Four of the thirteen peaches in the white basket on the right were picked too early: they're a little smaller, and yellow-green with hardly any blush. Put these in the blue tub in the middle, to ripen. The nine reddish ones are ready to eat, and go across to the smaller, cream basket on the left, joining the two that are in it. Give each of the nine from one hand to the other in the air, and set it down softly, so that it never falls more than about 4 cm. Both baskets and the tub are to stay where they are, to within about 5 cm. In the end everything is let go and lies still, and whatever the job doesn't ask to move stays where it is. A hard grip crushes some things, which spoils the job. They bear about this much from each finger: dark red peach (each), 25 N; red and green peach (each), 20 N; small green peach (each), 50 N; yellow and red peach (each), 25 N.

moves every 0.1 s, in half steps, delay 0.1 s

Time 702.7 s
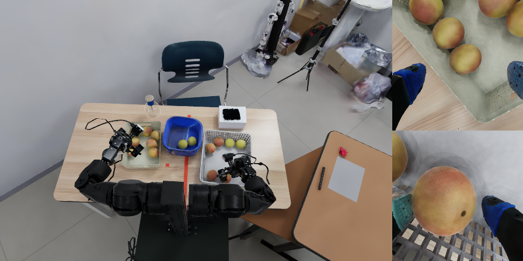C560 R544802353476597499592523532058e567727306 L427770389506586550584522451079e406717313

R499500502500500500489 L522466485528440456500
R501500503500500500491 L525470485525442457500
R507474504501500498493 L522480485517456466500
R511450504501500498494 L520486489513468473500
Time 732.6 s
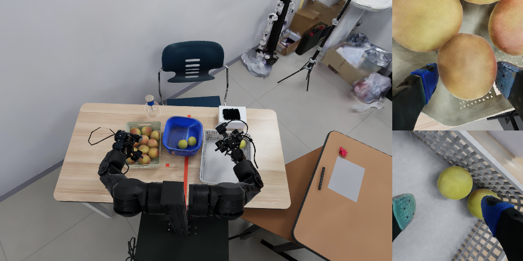C560 R547783399505586550582468547060e557728322 L423797376502599490588494452053e422724331

R511502497 L501498503
R508500498 L499496502
R505500499
hold
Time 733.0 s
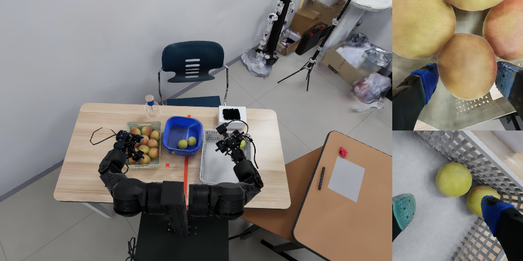C560 R548784399506587549582468547060e557728322 L424797376502600490587494452053e422724332

hold
hold
hold
hold
hold
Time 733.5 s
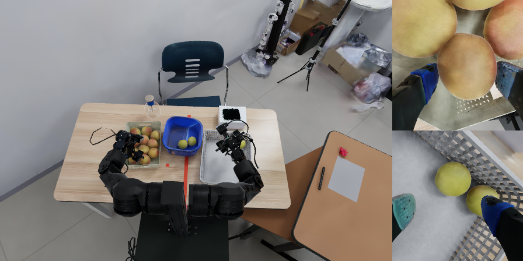C560 R549784399506587549582468547060e557728322 L424797376502600491587494452053e422723332

hold
R506524510 L500500500500500500514
R511546520 L499498502500500500509
R509570524500500500500 L497474501
R508580526 L497454501
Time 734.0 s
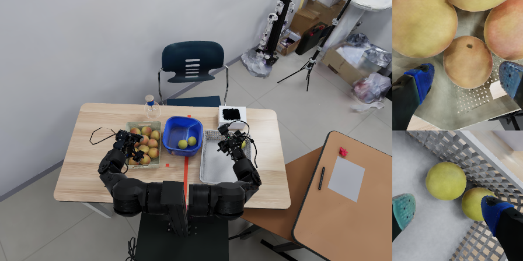C560 R552791403507586551582466546060e553728326 L424795376502600490587494452062e420722331

R507564516 L497420505510496499500
R508542507 L498396511518490497500
R500518507499500502494 L505402519540478491532
R496508500499500502494 L511424520555466488532e434462427
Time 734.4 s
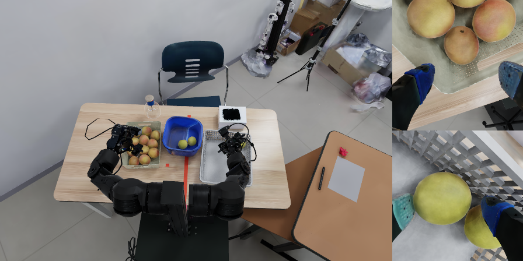C560 R554801405508586550582466546058e545726334 L426776381506600507592497460074e412718324

R493500500501498503489 L515448514559464486519e446466422
R492500502501498503489 L513462510557466489500
R495500501501500503489 L517472507554468487500
R496502500499500502489 L522476506552470486500
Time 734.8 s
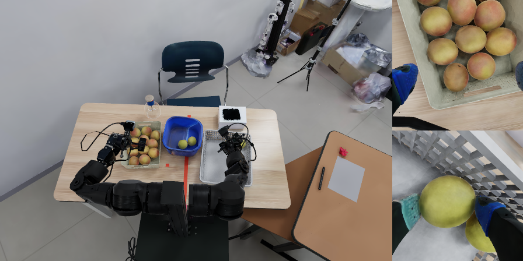C560 R553801406507586551582466546047e546726333 L430764388508584554599499486093e404714312

R491476492500500500489 L518486501538474490500
R487452483500500500494 L518496497526482492500
R475412479503498502494 L512502495512492495500
R465386473504498505494 L511508493
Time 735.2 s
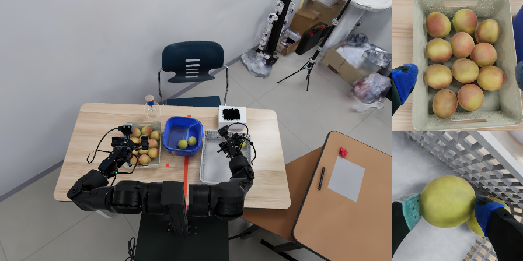C560 R552793401509588547582467546047e551728327 L432760389503570572600495500093e403715306

R438382483506500510504 L503506495
R420392490504502514500e496512486 L501504498
R418426498503502515500e476514502 L501504498
R425454505503502515500 L501504498e507514492
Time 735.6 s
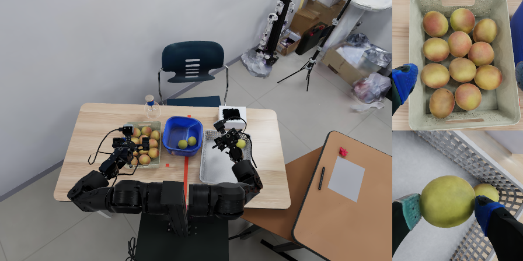C560 R539772398503587549585472544047e556729322 L432760389503570572600495500093e403716305

R461480503499502509500 L503504499e506514494
R484490504 L504506498
R497494505 L502504497
R495494504
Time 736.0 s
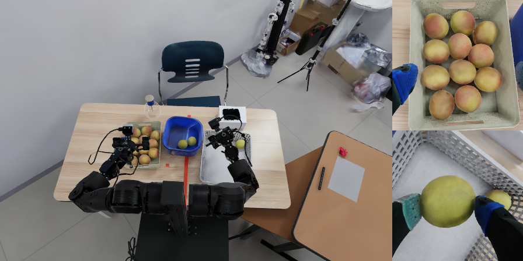C560 R535771398501588547587475543047e554730323 L432760389503569572600495501093e404717305

R495494504
R495494504
R495496504
R496498502
hold
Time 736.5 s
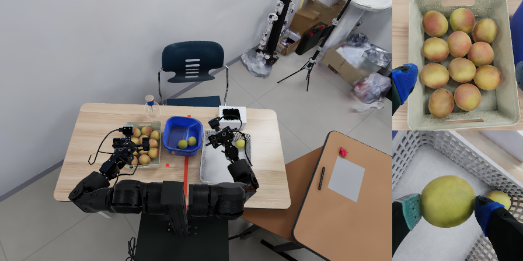C560 R535771398501588548587475543047e553730323 L433761389503570572600495500093e404717305

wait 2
R471500502500498507500
R441500505499498513500
R400500509498496524500
R377498512497496529500
